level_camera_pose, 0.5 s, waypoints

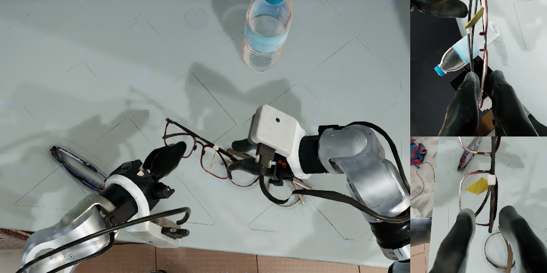R 45 727 189, -83 55 12, 23 14 96, 19. L -39 695 188, 58 42 70, -64 76 7, 8. Camera 847, 0 96 29, 100 0 0
R511682297417555512523514596019 L490674297558542570436576507008

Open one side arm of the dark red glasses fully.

R512686297422562512524511597018 L489672298553545572428568511000
